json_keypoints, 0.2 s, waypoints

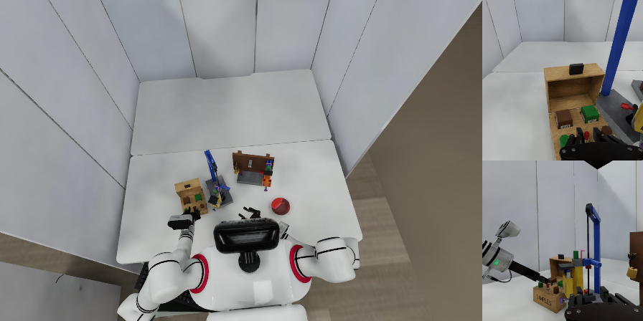R 283 -6 151, 65 76 0, 76 -65 0, 32. L 344 239 94, 83 -3 -55, -3 -100 0, 21. Camera -112 20 1326, 49 -3 -87, -10 -100 -2
{"right": {"points": [205.6, -97.5, 150.4, 263.3, 10.9, 150.6, 302.8, -22.5, 150.6]}, "left": {"points": [243.5, 242.6, 160.5, 342.9, 219.0, 94.4, 344.2, 259.5, 94.4]}}

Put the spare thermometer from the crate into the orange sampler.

{"right": {"points": [205.5, -97.4, 150.3, 263.5, 10.7, 150.7, 302.5, -22.2, 150.7]}, "left": {"points": [244.1, 237.6, 155.6, 344.2, 215.8, 89.7, 344.6, 256.8, 89.5]}}
